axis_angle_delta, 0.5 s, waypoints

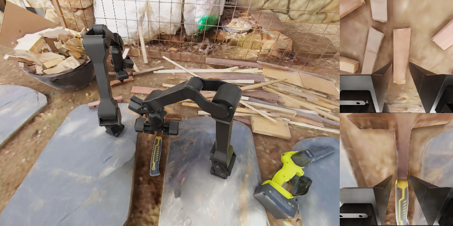R 59 51 39, 9 -1 -100, 27 -96 3, 40. L 327 424 31, -8 4 -100, -69 -72 3, 38. Camera -266 -126 690, 56 21 -80, 37 -93 2

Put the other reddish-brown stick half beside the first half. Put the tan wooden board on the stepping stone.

right position: 5.8 -5.1 7.5; rotation: 0.42 -0.06 -0.91 14.4; gripper: 3.9
left position: -8.8 -2.8 5.1; rotation: -0.80 -0.40 0.46 2.0; gripper: 5.6
